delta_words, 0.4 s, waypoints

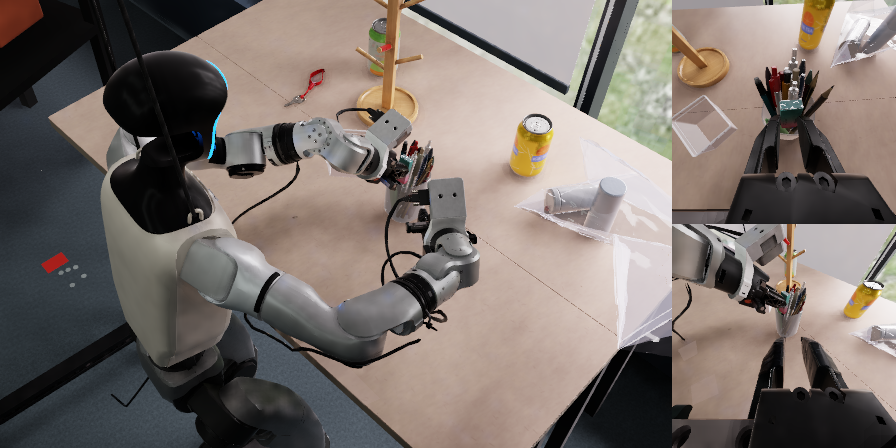R 147 900 771, -11 40 91, 99 1 12, 18. L 110 948 912, 58 67 47, 64 -1 -77, 18. Camera 1069, 0 77 64, 100 0 0

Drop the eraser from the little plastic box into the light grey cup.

R right 0 close 1 L right 2 down 5 near 3 tipaway 2 cw 1 open 10
